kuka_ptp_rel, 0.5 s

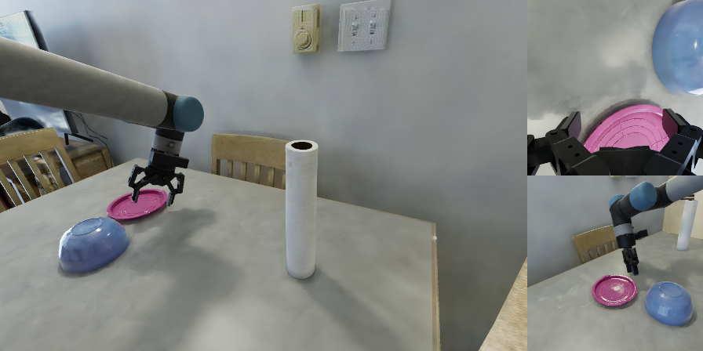R joints -183 -38 62 -88 -82 115, 681 139 50, -43 16 -89, -77 45 45, 85. Camera 295 -477 425, 77 47 -43, 49 -87 -6

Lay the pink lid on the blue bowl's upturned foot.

PTP_REL {A1 3.76, A2 -1.23, A3 2.50, A4 -16.49, A5 -4.81, A6 6.56}
GRIP(85.0)
